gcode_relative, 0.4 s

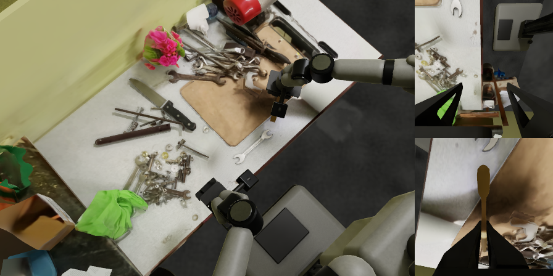R 451 -208 37, 2 1 -100, 84 54 2, 10. L 306 186 143, 1 -1 -100, -100 -2 -1, 89. Camera 240 294 1238, 21 -19 -96, -67 -74 0

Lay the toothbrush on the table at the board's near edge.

T1 G91 G1 X-35.1 Y-5.3 Z7.4 A-0.1 B0.1 C-19.6 S0.0
